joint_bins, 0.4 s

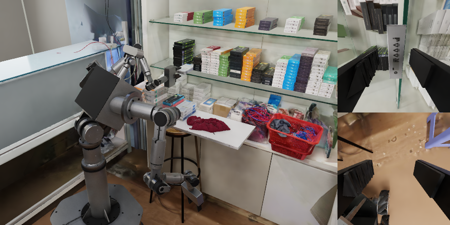R joints 119 -89 -60 -79 12 52 -10, 491 -394 -365, 26 3 -97, 2 -100 -2, 72. L joints -77 73 63 -112 -40 100 -55, 843 228 272, 94 33 0, 0 0 -100, 54. Base. Camera -417 -1339 928, 53 72 -44, 80 -60 0

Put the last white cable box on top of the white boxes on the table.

128 128 128 128 128 128 128 254 132 122 125 132 135 128 134 190 128 128 128
